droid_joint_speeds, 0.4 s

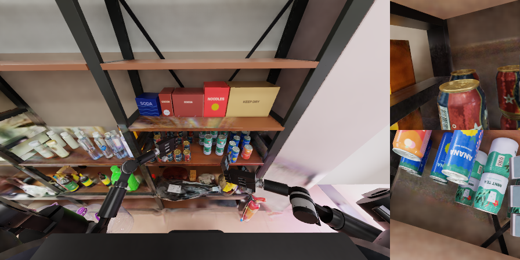R joints 96 -31 -119 -120 -128 -23 80, 478 -276 121, 89 -46 -1, -43 -83 -37, 73, tips -111 -56 137, -129 -137 140, -105 -157 138, -80 -175 130. L joints -89 -74 -103 107 -56 -41 -46, 652 262 161, 61 78 -14, 73 -49 48, 91, tips -110 50 140, -141 152 137, -117 174 135, -91 191 127. Torso joints 191. Base. Camera 37 1 720, 81 0 -58, 0 -100 -1

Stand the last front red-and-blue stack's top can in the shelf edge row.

[0.00, 0.00, 0.00, 0.00, 0.00, 0.00, 0.00, 0.37, 0.000, 0.000, 0.000, 0.000, 0.000, 0.000, 0.000, 0.000, 0.000, 0.000, 0.000, 0.000, -0.02, 0.02, -0.08, -0.04, -0.10, -0.07, 0.09, 0.21, 0.000, 0.000, 0.000, 0.000, 0.000, 0.000, 0.000, 0.000, 0.000, 0.000, 0.000, 0.000, 0.000, 0.000, 0.000, 0.000]
